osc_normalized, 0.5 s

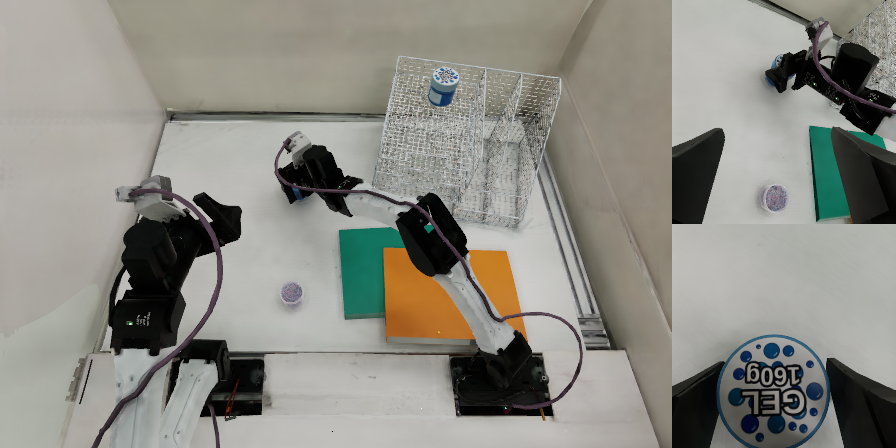R 505 155 49, 67 61 -43, 67 -74 0, 80. L 232 269 299, 96 -12 -25, 2 -88 48, 88. Camera -170 42 953, 51 0 -86, -1 -100 -1

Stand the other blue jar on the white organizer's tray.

[0.006, -0.011, -0.023, -0.014, 0.006, -0.001, -0.60, 0.000, 0.000, 0.000, 0.000, 0.000, 0.000, -1.00]
